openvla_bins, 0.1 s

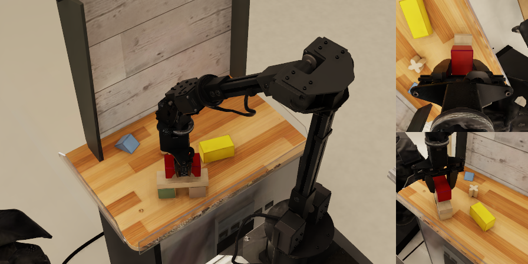R -24 51 1134, 1 65 76, 8 75 -65, 31. Camera 966, -1 -66 -75

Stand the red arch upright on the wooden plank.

128 129 129 128 128 128 102
